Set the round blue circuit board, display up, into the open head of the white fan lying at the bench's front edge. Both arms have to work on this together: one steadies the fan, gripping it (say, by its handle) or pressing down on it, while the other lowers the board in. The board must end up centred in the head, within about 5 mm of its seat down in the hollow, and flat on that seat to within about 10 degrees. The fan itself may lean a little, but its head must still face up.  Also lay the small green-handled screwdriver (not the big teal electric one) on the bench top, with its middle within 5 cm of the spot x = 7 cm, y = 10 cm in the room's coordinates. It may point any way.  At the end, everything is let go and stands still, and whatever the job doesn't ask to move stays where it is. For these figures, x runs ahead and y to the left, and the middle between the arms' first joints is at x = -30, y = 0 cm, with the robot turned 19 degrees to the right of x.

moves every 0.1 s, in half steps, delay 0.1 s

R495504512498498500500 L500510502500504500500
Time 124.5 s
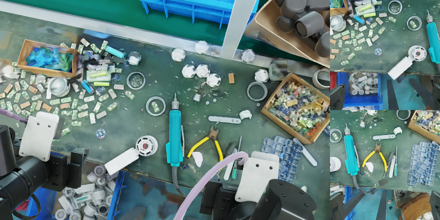C578 R522640244507588546599501483090 L434641260512589544598498479090

R488506524497494503500 L499520504498508500500
R477514545493492504500 L500536508498516499500
R466514562491488504500 L499544511499522496500
R459512573493488504500 L502552514500528494500
R457510573493488504500 L504554515502532493500
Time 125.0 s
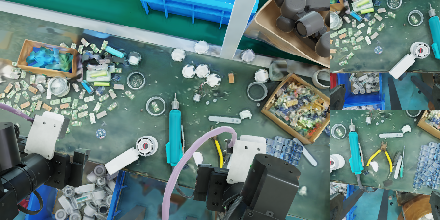C578 R518644250501591540599503490090 L433647260513591540597497474090

R470504551496494501500 L508536515505528495500
R465506548496494501483 L509534512506528492483
R459510548494494501483 L509538512506530492483
R461508543496494501491 L506536509504526493490
R458516546494494500483 L508538506506526492482
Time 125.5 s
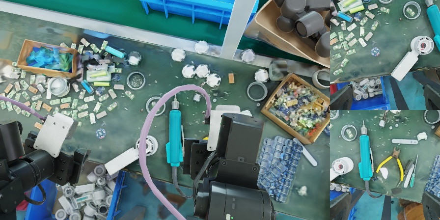C578 R510648262496594535600505498073 L433657261521590537592495461073

R454520545492494500483 L508538506508528490482
R457512542494494500491 L509536504506524490491
R451520542494492500483 L509534502508526490500
R448524538492492500483 L511536503510526489500
R449520536494492500491 L508534500508524490500
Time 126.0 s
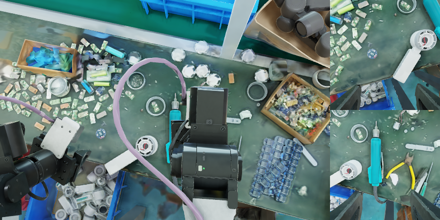C578 R500654270493596529600506504045 L432665261528589535586493450056

R443524537494492500483 L510536498510524489500
R442528533493494498483 L510534499512526489500
R444526531493494498491 L512534497512524489500
R440530530493494498500 L511530495511524487500
R437534529493494496500 L513530495513524486500
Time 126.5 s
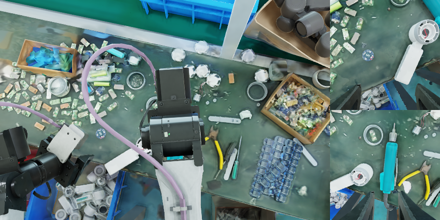C578 R488661277491597522599506511024 L432674260535587534580492440056

R441532526493494496500 L513530495513524486500
R436536523493492496500 L515532492513524486500
R435538521493492496500 L516530490515524486500
R439536518493494496500 L514528490515522486500
R434538515493492496500 L515528488515522486500
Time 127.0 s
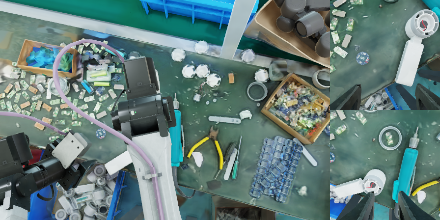C578 R474670281491598516598506518024 L432682257542584535572492431056

R433542511492492494500 L518526489517522487500
R434542507492492494500 L519526487517520485500
R433546503492492494500 L519524485517520485500
R432548499492494494500 L517520485519520485500
R432548499492494494500 L519520485519520487500
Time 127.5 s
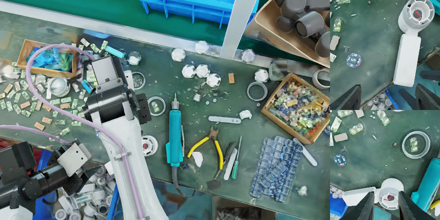C578 R460679283492599510597505525024 L432689254549580536565494424056

R431550497492494492500 L520520482519518485500
R432550493492492492500 L522520482519518485500
R435552488492492492500 L522518482521518484500
R458536488494496493500 L520508489517514487500
R462534487496496493500 L520504489515512488500
